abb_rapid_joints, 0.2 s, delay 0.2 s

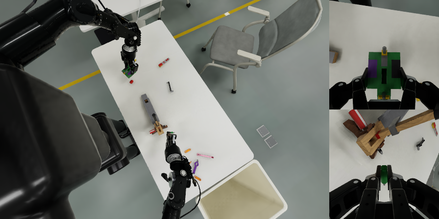R joints 36 -37 10 72 -28 23 -6, 316 -122 116, 21 66 -72, 52 55 66, 12. L joints -73 23 47 -42 35 -57 -5, 282 349 96, -32 -14 -94, -23 97 -6, 59. Camera 280 -142 846, 11 21 -97, 89 -46 0
T_ROB_R: MoveAbsJ [36.4,-36.6,10.2,72.2,-28.5,23.1,-6.3], vmax, fine, tool0;
T_ROB_R: g_MoveTo 12.5;
T_ROB_L: MoveAbsJ [-72.5,23.4,46.6,-42.4,34.9,-56.5,-5.4], vmax, fine, tool0;
T_ROB_L: g_MoveTo 58.9;

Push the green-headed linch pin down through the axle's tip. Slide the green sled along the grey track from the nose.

T_ROB_R: MoveAbsJ [33.2,-33.8,13.4,71.7,-13.3,20.5,-10.7], vmax, fine, tool0;
T_ROB_R: g_MoveTo 0.4;
T_ROB_L: MoveAbsJ [-73.1,21.8,50.8,-43.9,3.6,-54.2,11.0], vmax, fine, tool0;
T_ROB_L: g_MoveTo 45.5;
